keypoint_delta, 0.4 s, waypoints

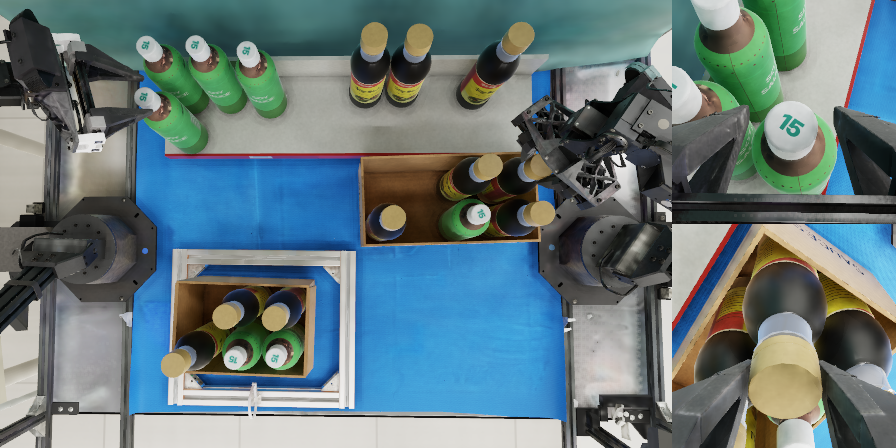R 288 639 121, 1 100 -2, 59 -2 -81, 35. L -301 607 223, 76 62 22, 28 -1 -96, 47. Camera 870, -2 100 6, 100 2 0

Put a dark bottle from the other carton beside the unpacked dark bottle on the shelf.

R500428501518499475474501530 L500455499502500498499498507
